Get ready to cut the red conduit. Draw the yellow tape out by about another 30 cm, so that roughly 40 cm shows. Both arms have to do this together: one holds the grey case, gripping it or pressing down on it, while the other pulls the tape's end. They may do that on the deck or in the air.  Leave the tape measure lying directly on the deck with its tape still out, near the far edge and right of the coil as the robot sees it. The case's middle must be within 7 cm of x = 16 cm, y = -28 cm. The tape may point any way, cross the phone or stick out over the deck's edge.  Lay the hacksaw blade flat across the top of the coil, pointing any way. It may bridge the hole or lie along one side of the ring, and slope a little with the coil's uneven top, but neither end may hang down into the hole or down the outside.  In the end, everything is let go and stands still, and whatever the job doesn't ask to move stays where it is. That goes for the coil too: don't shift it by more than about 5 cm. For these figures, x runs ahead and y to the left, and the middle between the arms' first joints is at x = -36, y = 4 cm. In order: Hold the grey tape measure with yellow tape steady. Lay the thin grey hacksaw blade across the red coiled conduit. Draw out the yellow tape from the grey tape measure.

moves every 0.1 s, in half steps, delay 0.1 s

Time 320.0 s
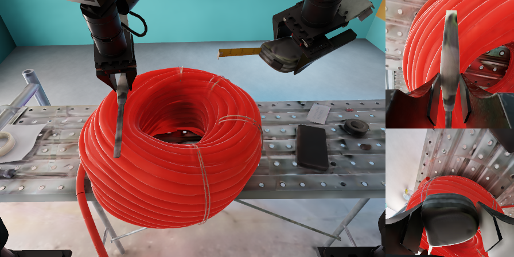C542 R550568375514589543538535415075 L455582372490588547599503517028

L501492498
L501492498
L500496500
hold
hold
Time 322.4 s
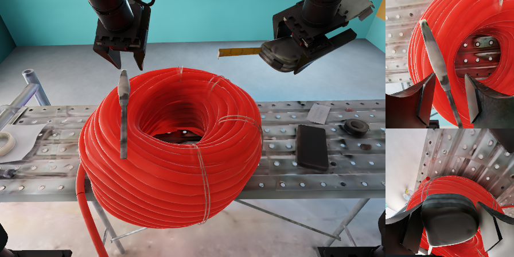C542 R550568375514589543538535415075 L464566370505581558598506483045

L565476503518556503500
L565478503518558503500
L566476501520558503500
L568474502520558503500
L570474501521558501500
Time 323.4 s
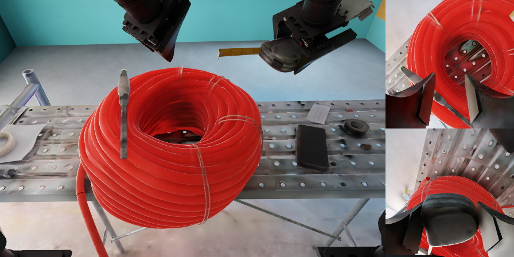C542 R550568375514589543538535415075 L483559368537572559569521431045

L586476498522560500500
L591480498522560500500
L594480501522558498500
L581486507518546496500
L574490509517542496500
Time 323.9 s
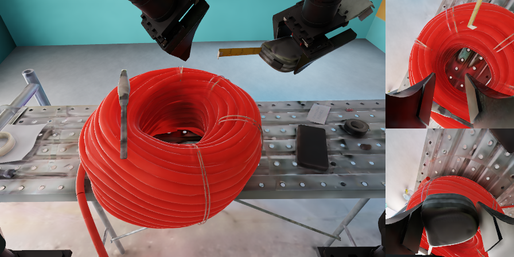C542 R550568375514589543538535415075 L492557366551569552547529417045

L569490509514538497500
L570488507515536495500
L564488507513530494500
L558492505510528495500
L555492508510526495500
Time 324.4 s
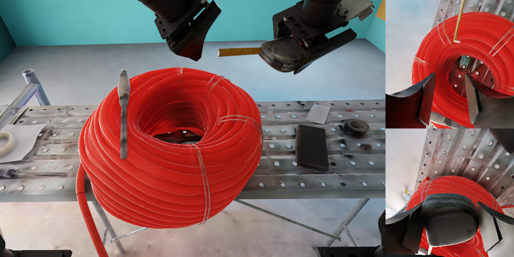C542 R550568375514589543538535415075 L498556365558567547532534412045

L557492508508526495500
L554494505508524495500
L552494505508522495500
L550494504508522495500
L547494507507518494500
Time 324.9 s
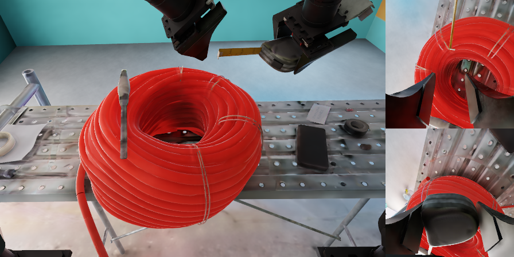C542 R550568375514589543538535415075 L501556365561566543524537410045

L541494509505514491500
L540496508505512493500
L537496510503510493500
L535496509503510493500
L535496509503510493500
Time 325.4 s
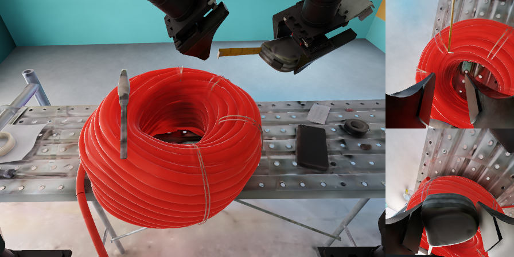C542 R550568375514589543538535415075 L503556365563565542521537410045

L529498507504508495500
L520496503504506495500
L513494500
L506494502
hold
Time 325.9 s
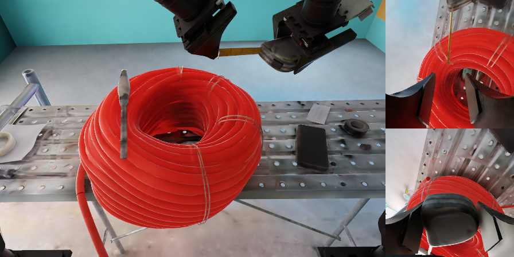C542 R550568375514589543538535415075 L507556366566563540519538410045

hold
hold
hold
L496502500
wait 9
L515514510501500503494
L531528520501498503494
L546542530
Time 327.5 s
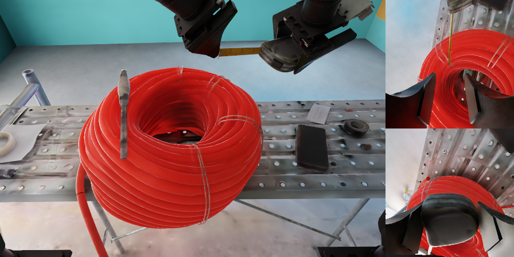C542 R550568375514589543538535415075 L508556366566563540519539410042

L557548536
L554536533
L546520530505498498500
L533500521508498496500
L520490514507498494500
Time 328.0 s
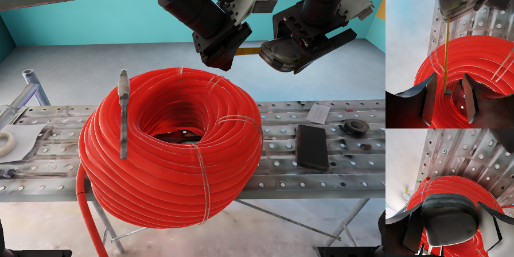C542 R550568375514589543538535415075 L516566371565565539517538409040

L514490509506498496500
L512492509505498498500
L510494508504496500460
L509494505504498500460
L509496505503498499479
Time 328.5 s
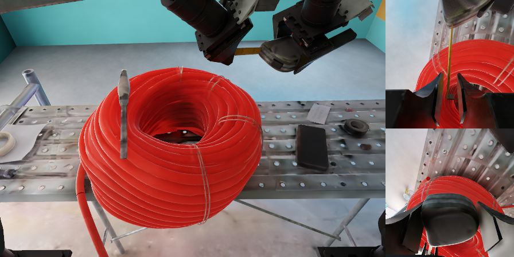C542 R550568375514589543539535415075 L517565372566564540517539410013

L507498505501498498495
L507498505501498498495
L506498502501498498495
R505500504 L484498492
R514500509 L462498481
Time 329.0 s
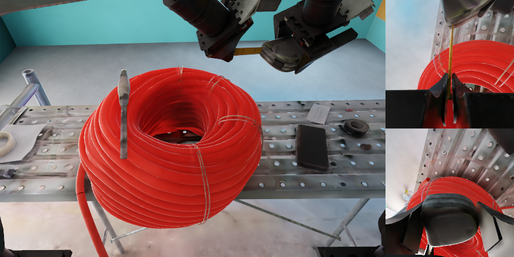C542 R551568375515589544539535415075 L517565372565564541517540410005

R526500516 L435498467
R535500522 L411496454
R540500526 L407492452
R546500530 L402490453
R551502536 L400492454
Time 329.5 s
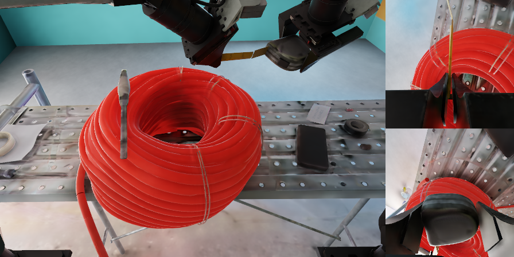C542 R554567376513589543541535416075 L509565367566563542518541411005

R551506534 L405496456
R552510537 L402496453
R552514537 L399500451
R549516535 L404502453
R547516535 L403500451
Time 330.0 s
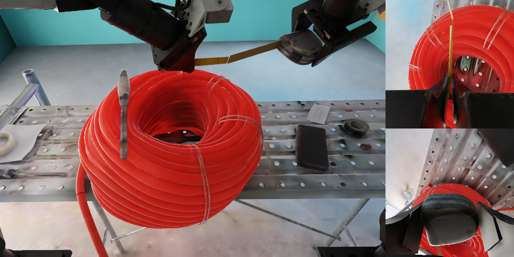C542 R562566380512589544540537416075 L493564359566562543518542411005

R544516531 L408498450
R541518528 L410500449494500500495
R536520524 L426502457494500500495
R534520523498504495490 L438504462494500500495
R535520522498504495490 L445506464493500497495
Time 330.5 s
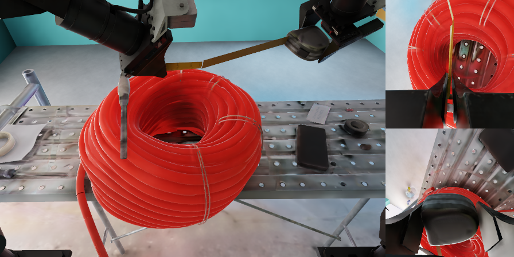C542 R565565382511589545539538416075 L483563354565562543518543411005

R532520523498504495490 L445506464493500497495
R530520522498504495490 L449504466493500497495
R528518521498504495490 L454504468494500498495
R526518521498504495490 L460504470494500498495
R526520521498504495490 L462506471493500497495
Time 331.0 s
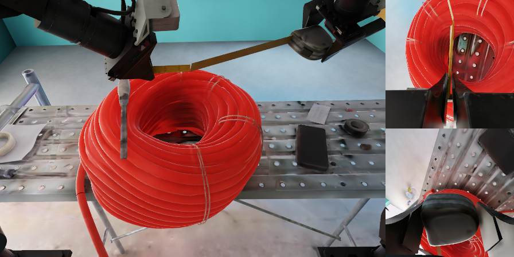C542 R568565383511589545539538416075 L477563351565562543518543411005

R527520519498504495490 L462506471493500497495
R527520519498504495490 L462506471493500497495
R525520518498502495490 L466506472493500497495
R523520519 L471506476493498497495
R521520519 L476508478493498497495
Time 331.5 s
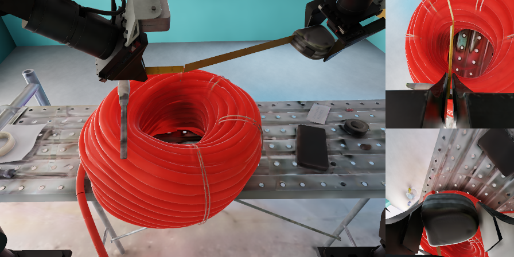C542 R569565384511589545538538416075 L474563350565563543517543411005

R519520518 L478508479493498497495
R517520517 L478508479493498495495
R517518517 L478508479493498495495
R516516515 L482506480495500496495
R514510509 L492500486
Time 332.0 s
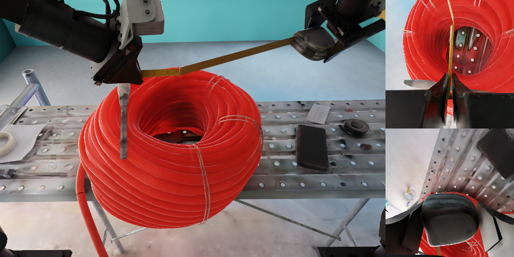C542 R570568385512589544539536416075 L471564348565563542518541411005

R509502504 L499500491
R506500502 L503500497
hold
hold
hold
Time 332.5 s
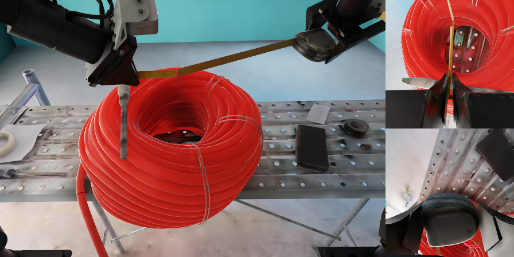C542 R571568386512589544540536416075 L471563348566563542518541410005

L503502499498500499540
L502502501498500499540
L500502500501500503540
R494502493 L499504502502502505516
R491504490496500505490 L499504502504502506512
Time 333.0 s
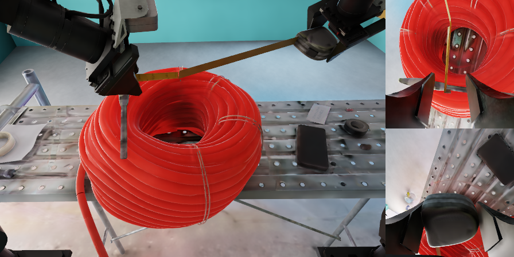C542 R572567387515588545539537416075 L471563347567562541520538410055

R493504491496500505490 L499504504504502506500
R493504491494500504490 L497504503502502505500
R493504491495498502490 L497502503
R493504491 L497502503
R493502491 L490482492
